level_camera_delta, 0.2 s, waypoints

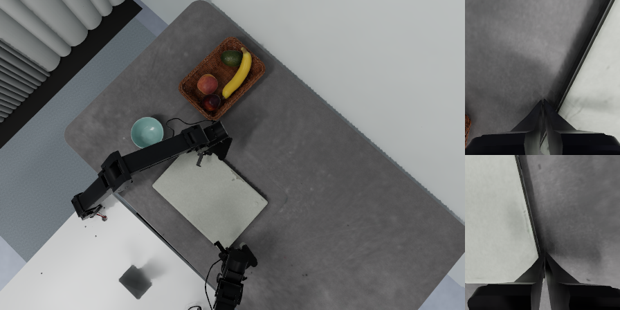R -7 1178 -197, 0 92 38, 53 33 -78, 0. L -86 1185 188, 11 99 10, -36 13 -92, 0. Camera 1199, 0 99 12, 100 0 0

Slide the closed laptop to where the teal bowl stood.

R508492502505501499501 L510491508501500497500
